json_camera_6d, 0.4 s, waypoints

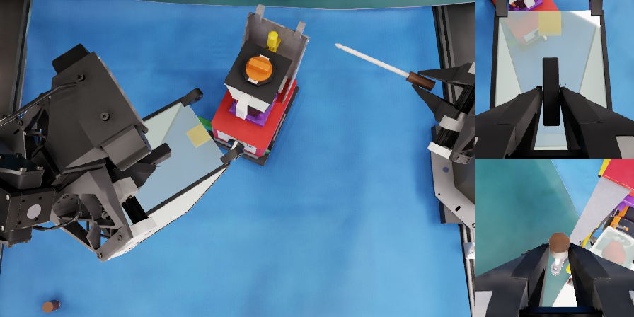R 254 -104 570, -51 -45 73, -36 89 29, 13. L -99 4 437, 45 -13 88, 57 81 -17, 12. Camera 790, 1 -22 -97
{"right": {"position": [0.254, -0.104, 0.570], "rotation": [0.781, 0.120, 0.613, -0.363, 0.885, 0.290], "gripper": 0.013}, "left": {"position": [-0.099, 0.004, 0.437], "rotation": [0.690, -0.577, -0.437, 0.569, 0.805, -0.166], "gripper": 0.012}}

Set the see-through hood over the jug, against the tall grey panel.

{"right": {"position": [0.254, -0.104, 0.570], "rotation": [0.782, 0.120, 0.612, -0.363, 0.885, 0.291], "gripper": 0.000}, "left": {"position": [-0.014, -0.074, 0.448], "rotation": [0.429, -0.847, -0.314, 0.870, 0.480, -0.108], "gripper": 0.000}}
